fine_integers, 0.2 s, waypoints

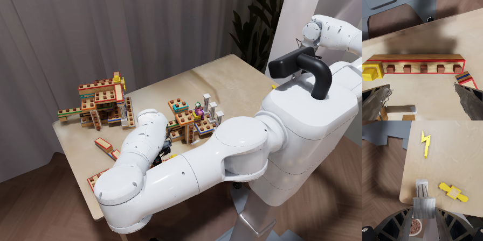R 320 -560 162, -1 -1 -100, 99 16 -2, 27. L 347 270 111, 25 -7 -96, 28 96 0, 86. Camera -238 542 957, 57 -40 -71, -58 -82 0
31956,-56001,16204,-20306,-23916,283,2748,34716,27016,11069,4023,28492,-483,8579

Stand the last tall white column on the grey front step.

33708,-52966,18084,-20539,-23805,-4,0,34721,27029,11070,4009,28497,-472,8650
